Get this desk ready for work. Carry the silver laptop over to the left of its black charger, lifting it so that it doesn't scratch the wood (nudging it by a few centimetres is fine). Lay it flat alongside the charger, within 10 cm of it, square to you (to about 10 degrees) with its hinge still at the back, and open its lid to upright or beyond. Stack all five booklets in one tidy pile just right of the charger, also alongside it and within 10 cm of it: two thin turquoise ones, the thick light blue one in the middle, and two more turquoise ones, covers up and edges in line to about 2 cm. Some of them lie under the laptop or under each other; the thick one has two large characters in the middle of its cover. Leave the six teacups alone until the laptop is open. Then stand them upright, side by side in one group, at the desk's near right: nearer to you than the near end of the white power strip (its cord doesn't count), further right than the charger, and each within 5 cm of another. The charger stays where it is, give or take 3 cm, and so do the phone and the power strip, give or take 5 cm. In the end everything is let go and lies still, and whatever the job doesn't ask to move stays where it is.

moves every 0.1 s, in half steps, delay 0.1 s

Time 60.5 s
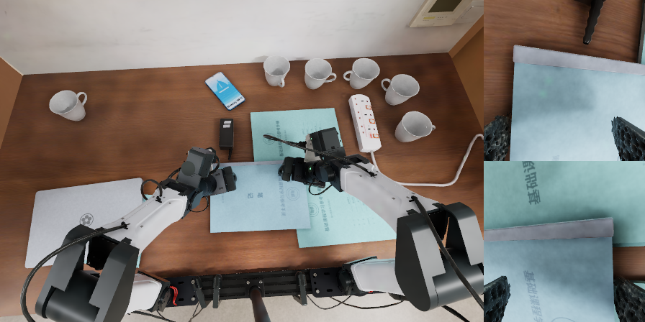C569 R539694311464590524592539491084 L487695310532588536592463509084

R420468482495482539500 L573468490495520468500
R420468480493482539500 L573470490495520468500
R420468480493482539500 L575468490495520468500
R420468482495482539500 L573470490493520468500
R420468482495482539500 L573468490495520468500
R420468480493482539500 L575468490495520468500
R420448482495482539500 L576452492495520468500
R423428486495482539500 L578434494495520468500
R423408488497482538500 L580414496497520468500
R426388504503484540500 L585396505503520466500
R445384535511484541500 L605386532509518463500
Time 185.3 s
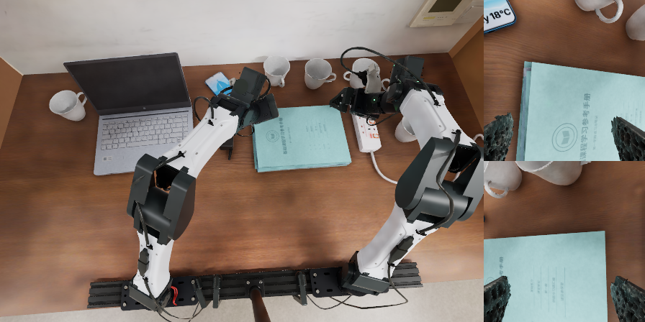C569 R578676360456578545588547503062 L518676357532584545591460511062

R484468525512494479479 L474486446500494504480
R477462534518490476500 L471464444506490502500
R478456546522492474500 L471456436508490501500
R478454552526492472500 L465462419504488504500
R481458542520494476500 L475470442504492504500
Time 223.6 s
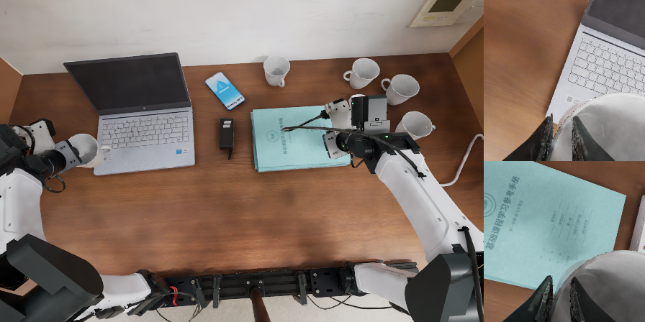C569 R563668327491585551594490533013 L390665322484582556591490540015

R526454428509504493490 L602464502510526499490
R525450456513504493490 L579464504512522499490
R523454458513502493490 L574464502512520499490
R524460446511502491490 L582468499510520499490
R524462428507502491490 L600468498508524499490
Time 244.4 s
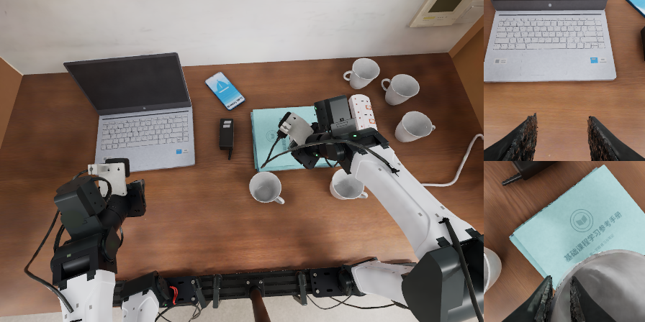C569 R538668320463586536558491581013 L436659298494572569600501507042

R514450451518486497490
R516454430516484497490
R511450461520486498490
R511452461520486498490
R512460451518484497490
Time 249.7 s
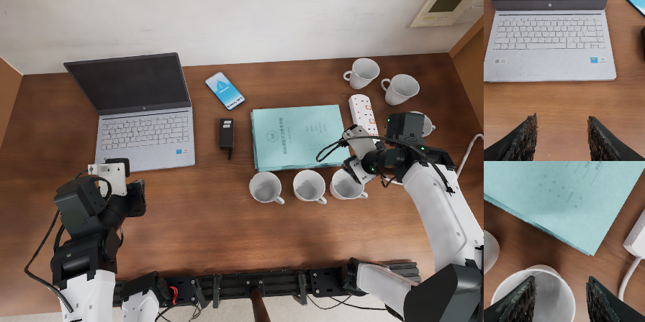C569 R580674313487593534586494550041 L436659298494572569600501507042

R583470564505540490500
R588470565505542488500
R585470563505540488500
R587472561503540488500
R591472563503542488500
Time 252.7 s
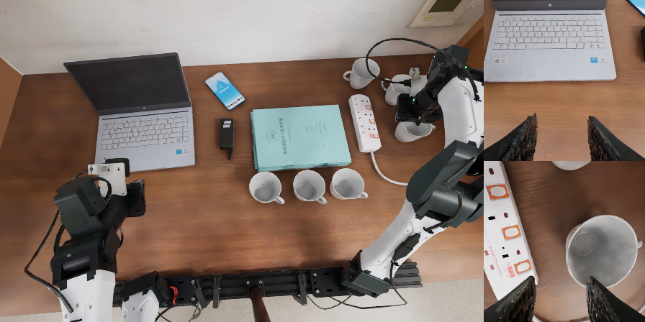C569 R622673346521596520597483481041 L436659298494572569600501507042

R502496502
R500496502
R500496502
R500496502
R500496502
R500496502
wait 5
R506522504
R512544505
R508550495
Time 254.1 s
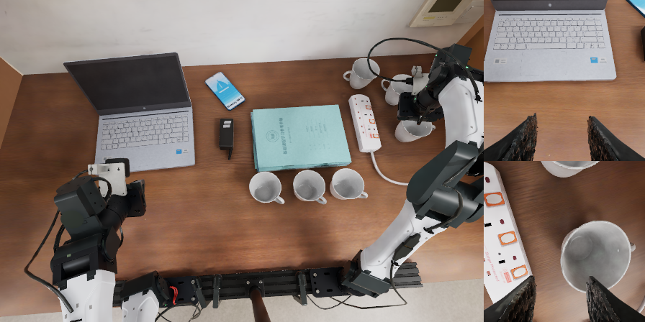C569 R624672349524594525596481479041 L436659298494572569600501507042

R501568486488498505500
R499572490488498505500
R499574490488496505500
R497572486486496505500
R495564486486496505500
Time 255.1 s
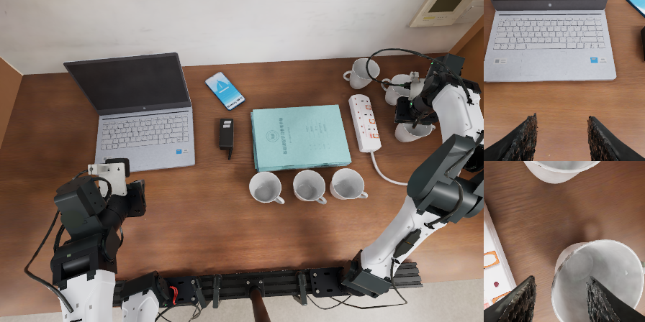C569 R627682351524594525596481477041 L436659298494572569600501507042

R491552483488496505500
R491546483488496505500
R491542483488496505500
R491540483488496505500
R491540483488496505500
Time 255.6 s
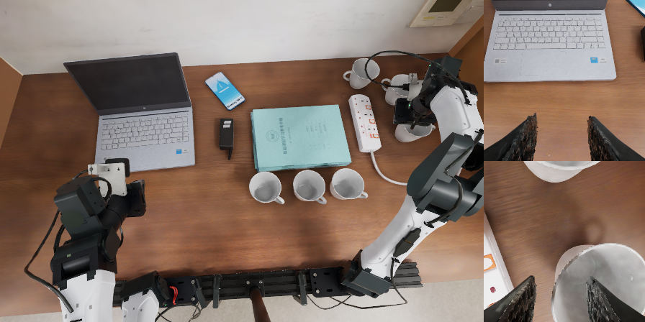C569 R627683351524594525596481477041 L436659298494572569600501507042

R491540483488496505500
R491534485490496505500
R493522491494496502500
R498506496
hold
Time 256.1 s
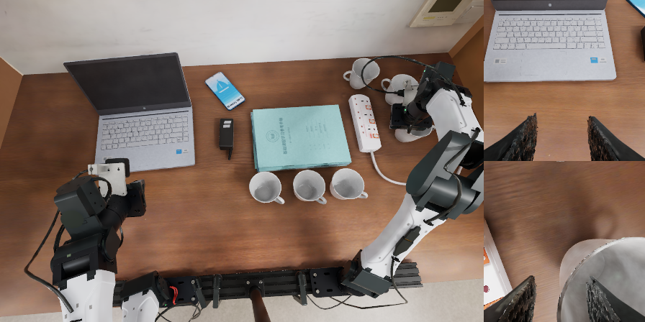C569 R626688349522595521596482480041 L436659298494572569600501507042

hold
hold
R500498500500502500464
R500498500500502500464
R500498500500502500486
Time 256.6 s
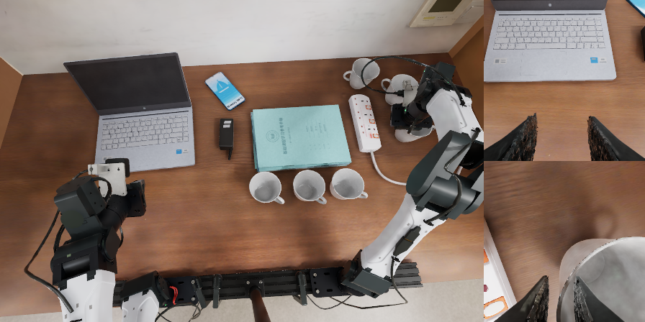C569 R626688349523595520596481481007 L436659298494572569600501507042

hold
hold
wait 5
R496470500
R496440498
R496406502
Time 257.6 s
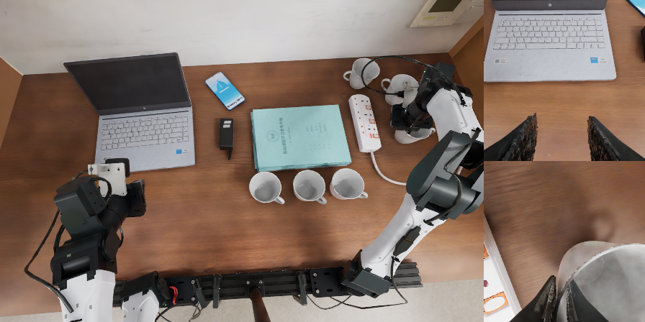C569 R625688346519597515597484481007 L436659298494572569600501507042

R501378516512498495500
R486368503515494493500
R466366483517490491500
R451384464515486491500
R440402453513484491500
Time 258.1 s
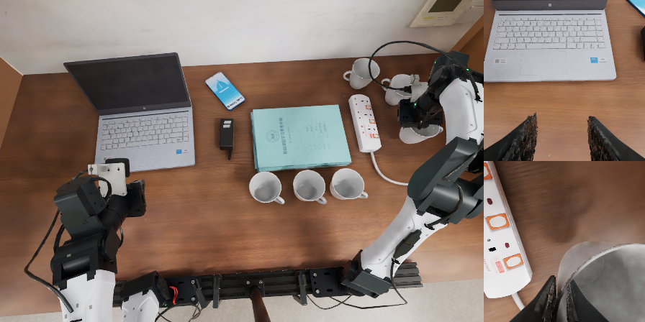C569 R621673341518597515597485481007 L436659298494572569600501507042

R435430445509482493500
R455454464508484495500
R457460465508484495500
R453460460509482493500
R440454447507480493500
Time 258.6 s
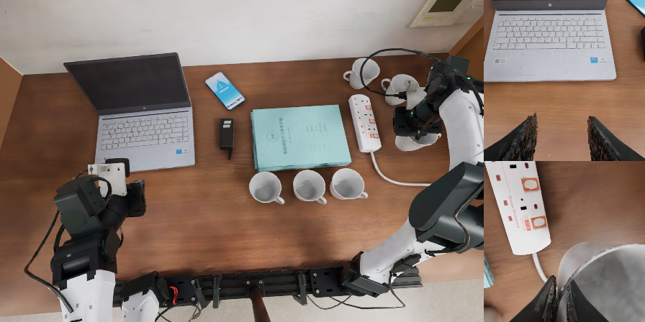C569 R611669330516598515598485488007 L436659298494572569600501507042

R455450467511484493500
R457454467511484493500
R450466454508484495500
R439470443508480495500
R457466463509484493500
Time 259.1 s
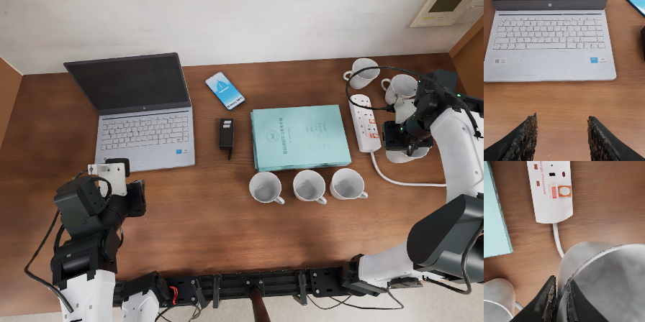C569 R600666319515598516599486496007 L436659298494572569600501507042

R457468463509484493500
R452474456508484495500
R441478443506482496500
R461476459508486495500
R461478459508488495500
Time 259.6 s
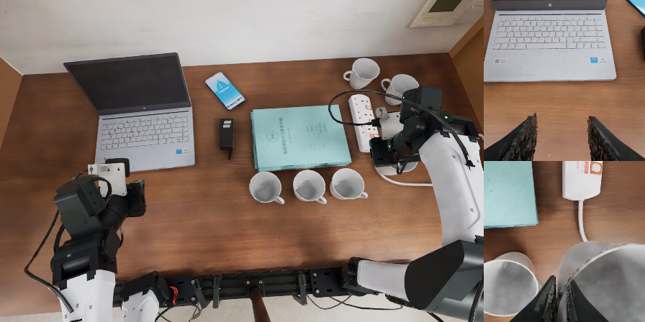C569 R590664310513597519599486504007 L436659298494572569600501507042

R454482452506488496500
R441484439504484496500
R463480459508490495500
R465482459508492495500
R458488451506490496500
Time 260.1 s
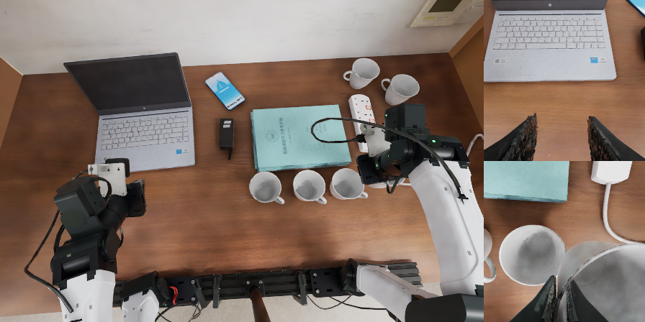C569 R581663300511597519598486512007 L436659298494572569600501507042

R447490438504488496500
R467486461508494495500
R469488460508494495500
R462492453505492494500
R451492438504490496500
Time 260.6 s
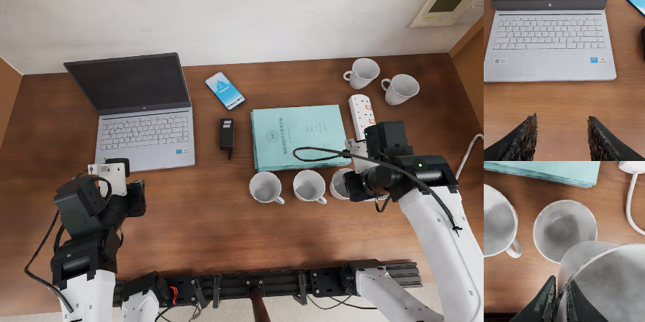C569 R570663289509598518597487522007 L436659298494572569600501507042

R471490460508496495500
R473492462508498495500
R464494455506496496500
R453496442506492496500
R471494464510498497500
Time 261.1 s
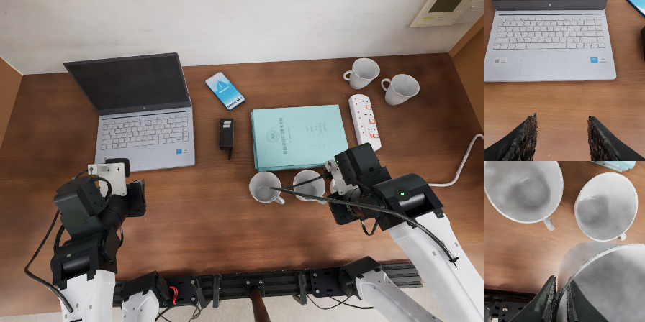C569 R559662278507598517594488531007 L436659298494572569600501507042

R484522475510504497500
R490548479508504495500
R488560479508500495500
R495564490508502497500
R502562502510504497500
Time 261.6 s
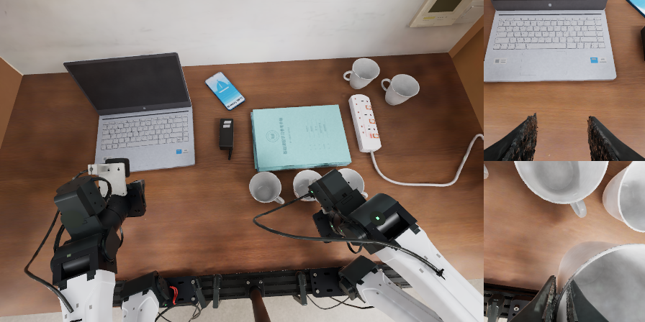C569 R555672272507598517594488532007 L436659298494572569600501507042

R508556503508502497500
R508540503508500495500
R508532505508500495500
R507528507510498497500
R507526507508498495500
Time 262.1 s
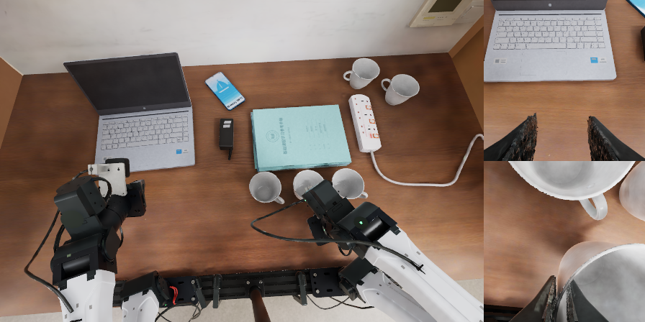C569 R555682272507598518595488530007 L436659298494572569600501507042

R506520505508498495500
R507514507508498495500
R507514507508498495500
R507514509508498495500
R507516507508498495500
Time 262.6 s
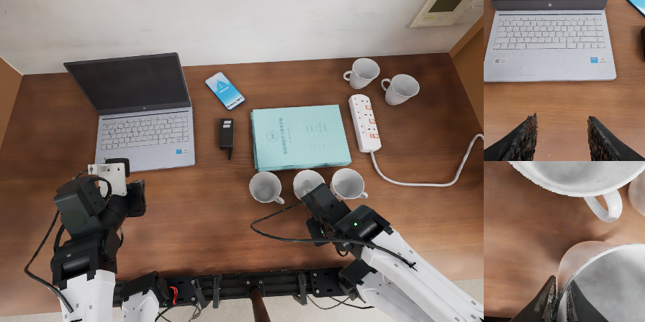C569 R555686271507598518595488530007 L436659298494572569600501507042

R507516507508498495500
R507510507508498495500
R508508503506498496500
R508508501504498496500
R506508502504498496500
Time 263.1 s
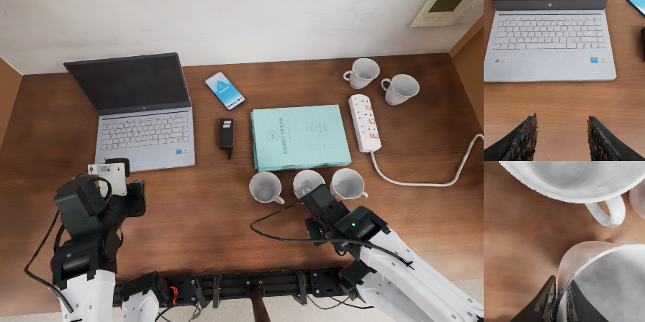C569 R555687272507598519595487530007 L436659298494572569600501507042

R506508502504496496500
R506508502504498496500
R506508500
R506508498
R506506498
R506506498502498498535
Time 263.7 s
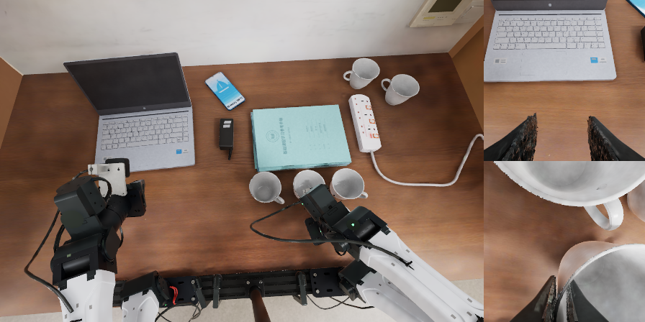C569 R555688273508598520594486530007 L436659298494572569600501507042

R506504498502498498535
R504498500502498498518
R500492504
R498478500
R498464498
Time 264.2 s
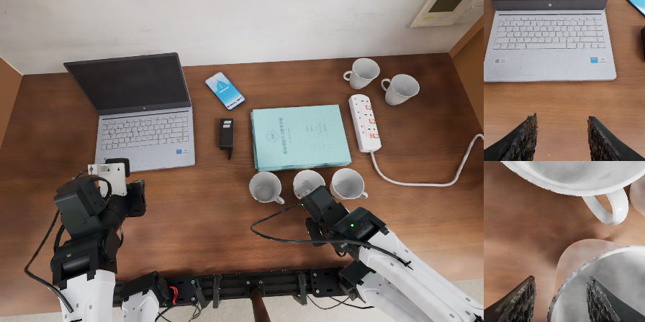C569 R556689271510598518594485530041 L436659298494572569600501507042

R496432506508498501500
R494402523515498507500
R508408550519498509500
R524428568521496508500
R538444573518492505500
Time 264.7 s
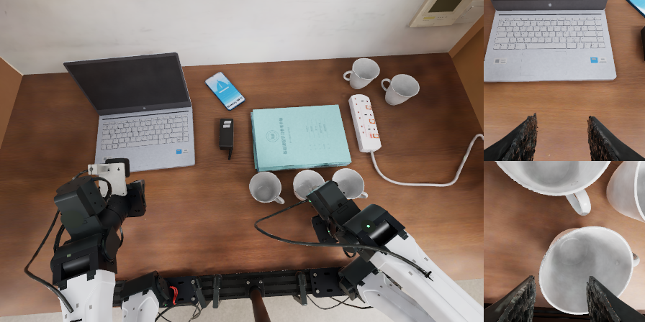C569 R559677274510597521595485526041 L436659298494572569600501507042

R523458556514486503500
R523462558512482503500
R527466566514482505500
R536462577516484505500
R523466556512482505500
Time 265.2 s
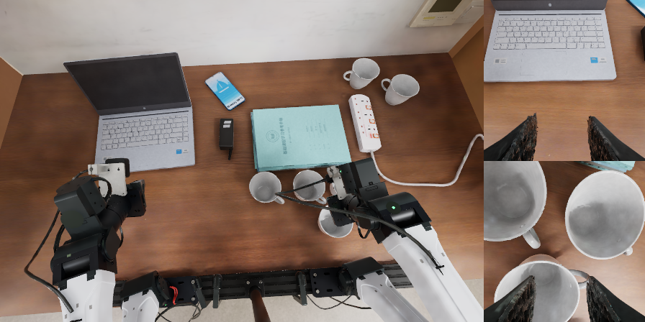C569 R568673286509595528596484524041 L436659298494572569600501507042

R523472558512482505500
R528476570516482505500
R537476581518484505500
R523476560512484505500
R525476560512484505500
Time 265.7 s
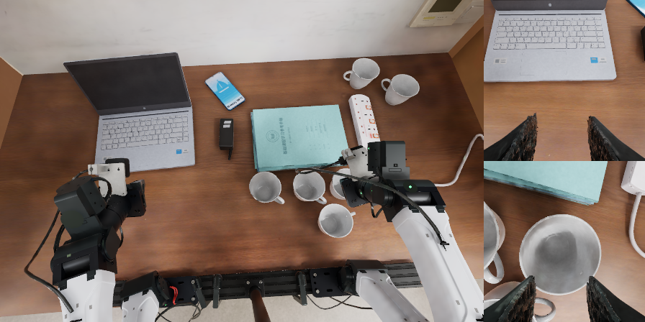C569 R576673297506594533595484526041 L436659298494572569600501507042

R530474572518486505500
R539474583520486504500
R525474562514486503500
R527474564514486503500
R534472574518488505500
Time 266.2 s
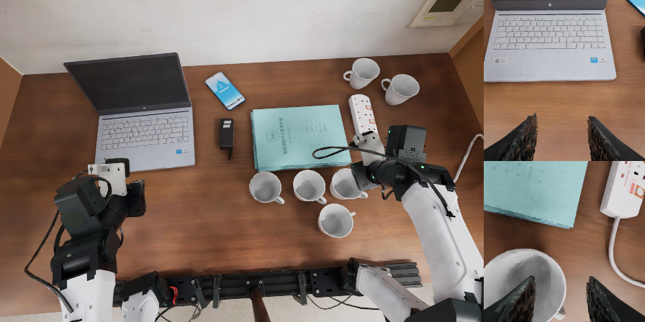C569 R584673308503592539595485528041 L436659298494572569600501507042

R543472587520490504500
R527474564516488505500
R527474566516488503500
R536472573518488503500
R547472586520490504500
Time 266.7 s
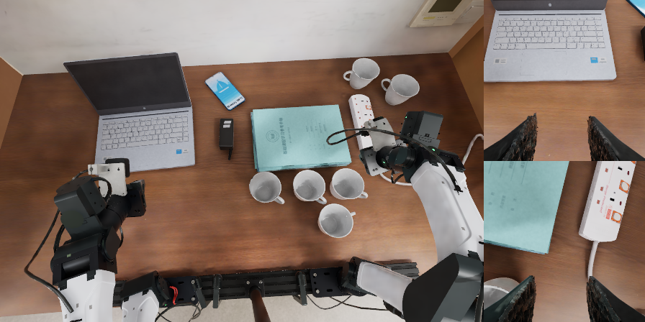C569 R592673320501589545595484528041 L436659298494572569600501507042

R531476564516490503500
R529476566518490503500
R536472575520490502500
R549474586520490504500
R535476565516490503500
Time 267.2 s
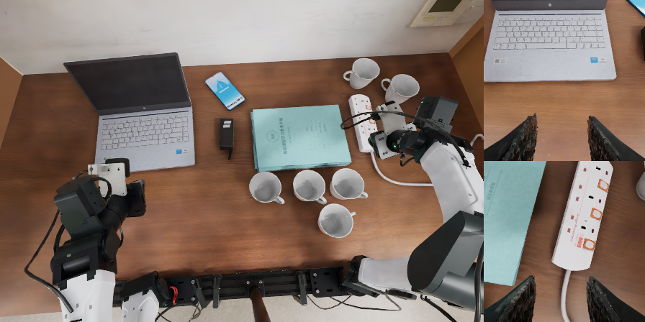C569 R601674333499586551595484528041 L436659298494572569600501507042

R533478566516490503500
R536476573520490502500
R549478586522490502500
R535480563516492503500
R535482563516490503500
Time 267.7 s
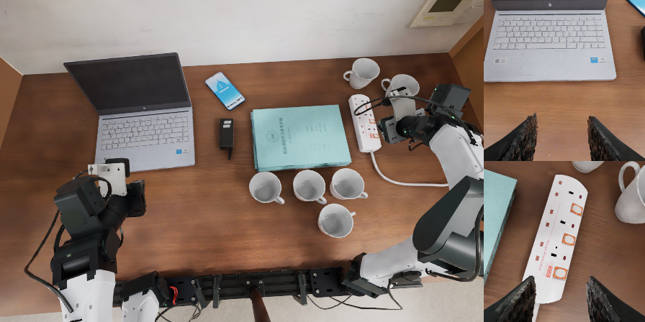C569 R609676344496582557595484529041 L436659298494572569600501507042

R538480573518490503500
R549482584520490502500
R535484563516492503500
R535484561516492503500
R535480563518492503500
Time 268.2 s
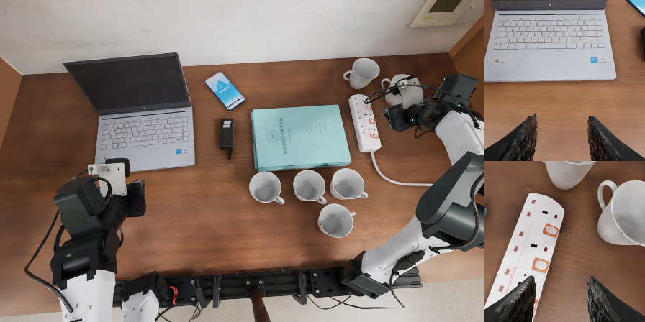C569 R617677356494579561594485529041 L436659298494572569600501507042

R537480565518492501500
R532484554516492501500
R526482546514492501500
R521480540514492501500
R519480537514492501500
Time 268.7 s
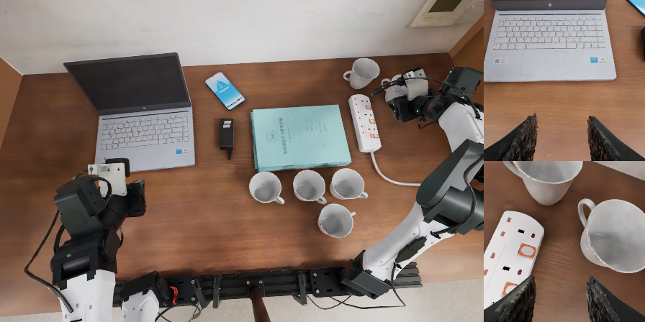C569 R623678365492575566594484529041 L436659298494572569600501507042

R517480533512494501500
R517480531512494499500
R516480529510494499500
R516480527510494499500
R518482527510494499500
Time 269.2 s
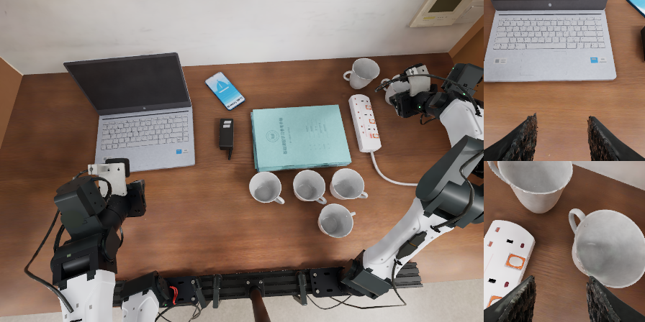C569 R625678369491573568594484529041 L436659298494572569600501507042

R514484519508494499500
R509484515508494499500
R505484512508494499500
R505482512506494500500
R505482512506494500500
R507482511508494499500
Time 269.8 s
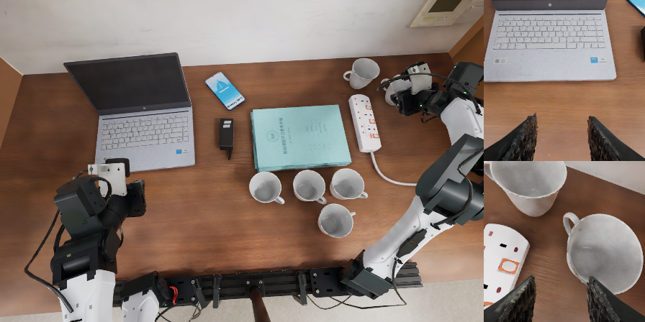C569 R626678370491572569594483530041 L436659298494572569600501507042

R505488508506496500500
R502494504
R500494504
R500496504
hold
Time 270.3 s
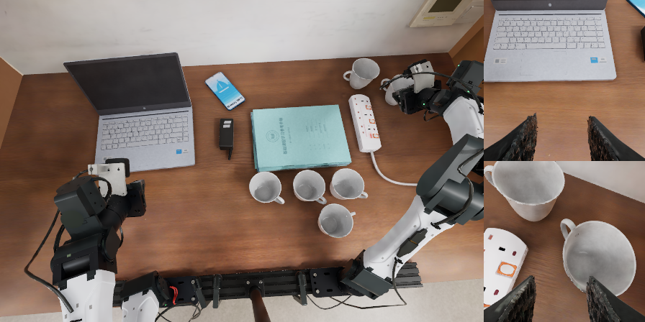C569 R627677371490571570593483531041 L436659298494572569600501507042

hold
hold
hold
R503522512
R504542520
R501544516
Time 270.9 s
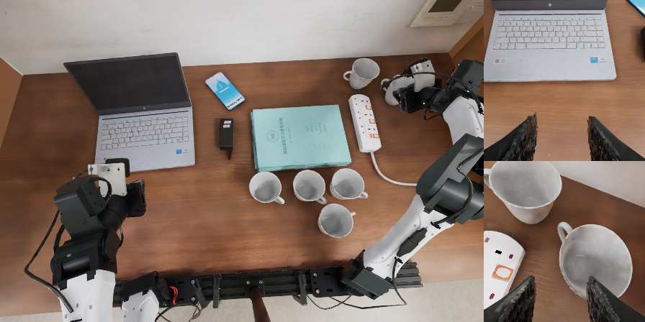C569 R628678373490569571593481531041 L436659298494572569600501507042

R495542516
R494526523
R494518527
R492520521
R487518519
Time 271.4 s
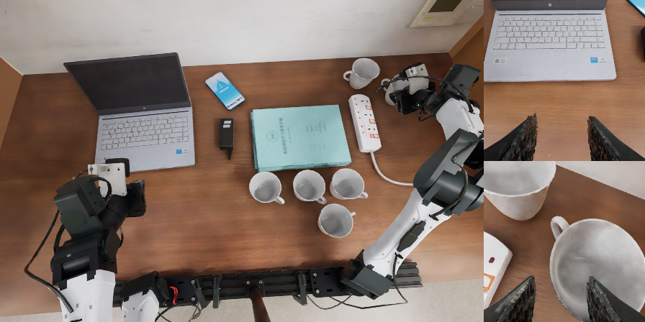C569 R629685376490570571593481531041 L436659298494572569600501507042

R487520517
R489522515
R489522513496504502500
R489524513494504502500
R489524511494504502500
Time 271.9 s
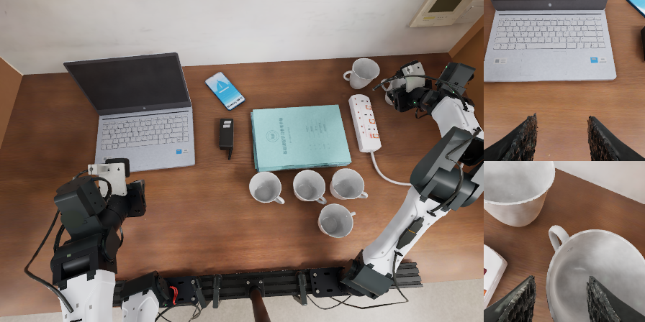C569 R629687380490569572593481532041 L436659298494572569600501507042

R490522505494504502500
R490520499494504502500
R490518499494504502500
R490518499494504502500
R490520499492504503500
R490520499492504503500
R492518497494504502500
